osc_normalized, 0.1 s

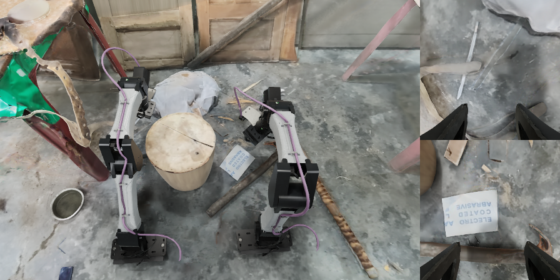R 359 -225 189, 28 22 -93, 65 -76 1, 60. L 511 227 173, 27 23 -94, -25 -92 -29, 43. Camera -127 -43 968, 52 -1 -85, -6 -100 -2

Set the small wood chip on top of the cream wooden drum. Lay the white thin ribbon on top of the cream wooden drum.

[0.044, 0.031, -0.069, -0.013, 0.012, 0.104, 0.01, 0.021, 0.042, -0.076, -0.025, 0.031, -0.041, 0.22]
